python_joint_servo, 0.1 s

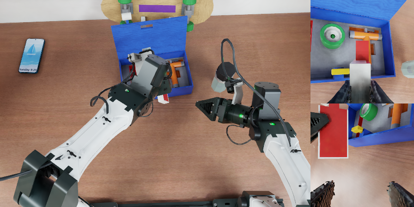R joints -3 72 37 -12 -50 20, 303 -131 156, 47 74 -48, 22 -63 -75, 55. L joints -35 96 73 -26 -11 -43, 389 11 176, 63 -23 -74, 7 -94 35, 18. Camera 23 20 891, 37 0 -93, -3 -100 -1
right.servo_j([-0.044, 1.253, 0.641, -0.212, -0.870, 0.342])
right.gripper.move(0.055)
left.servo_j([-0.620, 1.682, 1.273, -0.449, -0.184, -0.749])
left.gripper.move(0.018)

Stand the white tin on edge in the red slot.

right.servo_j([-0.132, 1.268, 0.789, -0.497, -0.850, 0.045])
right.gripper.move(0.047)
left.servo_j([-0.545, 1.776, 1.516, -0.655, -0.171, -0.651])
left.gripper.move(0.000)
